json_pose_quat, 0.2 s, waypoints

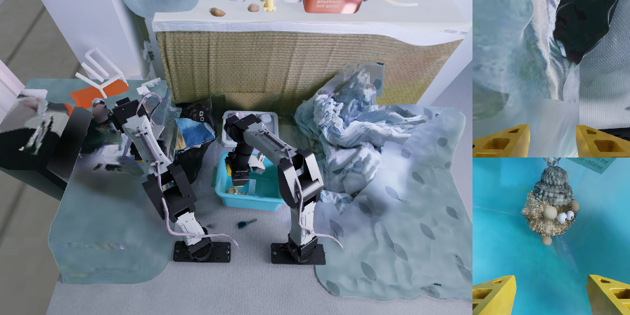R 236 67 130, -32 26 -91, -92 -32 23, 51. L 254 332 219, 1 0 -100, -10 -100 0, 32. Camera -188 47 994, 51 1 -86, 2 -100 0
{"right": {"position": [0.236, 0.067, 0.130], "rotation": [0.007, -0.785, 0.583, 0.210], "gripper": 0.051}, "left": {"position": [0.254, 0.332, 0.219], "rotation": [0.000, 0.999, -0.049, 0.005], "gripper": 0.032}}

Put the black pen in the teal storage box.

{"right": {"position": [0.253, 0.057, 0.178], "rotation": [0.039, -0.896, 0.423, 0.126], "gripper": 0.047}, "left": {"position": [0.255, 0.332, 0.219], "rotation": [-0.002, 0.999, -0.047, 0.013], "gripper": 0.033}}
